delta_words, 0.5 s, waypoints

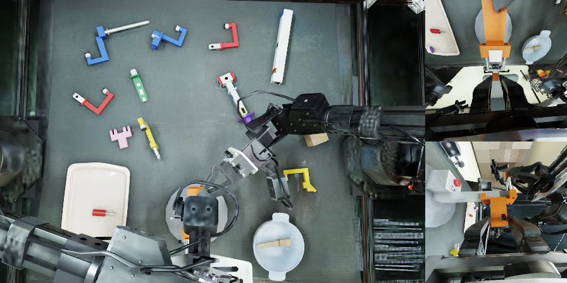R 3 524 -71, -71 -1 -70, 1 -100 0, 36. L -4 483 -196, -1 98 -22, 100 1 -1, 16. Camera 699, 5 100 7, 100 -5 0

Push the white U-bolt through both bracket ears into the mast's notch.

R right 4 down 1 near 12 tipaway 1 ccw 2 close 36 L left 1 up 4 tipright 1 close 16
